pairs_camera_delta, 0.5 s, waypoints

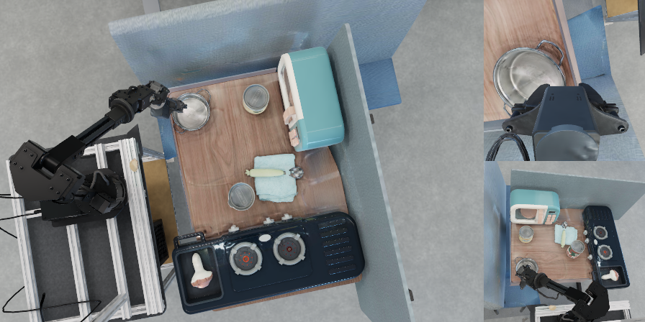R -179 -136 928, 14 4 99, -99 -5 14, 35. Camera 964, 0 -5 -100

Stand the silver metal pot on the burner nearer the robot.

position x=+3 y=+2 z=+19 rotation rx=-0.6 ry=-0.5 rz=+1.4 grip=-6
